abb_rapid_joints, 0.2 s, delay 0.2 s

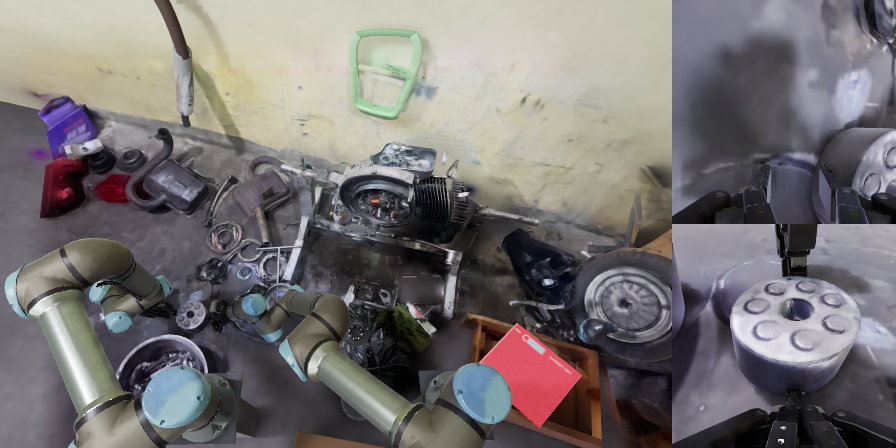R joints 138 27 27 -183 -65 -207, 374 478 15, 7 70 -71, 100 -9 0, 0. L joints 127 -3 84 -156 -113 -144, 391 642 26, 4 -46 -89, 8 -88 46, 42. Camera -114 -8 1547, 52 -1 -85, -1 -100 0
T_ROB_R: MoveAbsJ [138.1,26.9,27.3,-183.0,-65.0,-207.4], vmax, fine, tool0;
T_ROB_R: g_MoveTo 0.4;
T_ROB_L: MoveAbsJ [126.8,-3.1,84.0,-155.7,-113.1,-144.2], vmax, fine, tool0;
T_ROB_L: g_MoveTo 41.7;

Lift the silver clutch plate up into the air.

T_ROB_R: g_MoveTo 0.0;
T_ROB_L: MoveAbsJ [126.6,-3.5,84.9,-156.2,-113.3,-144.3], vmax, fine, tool0;
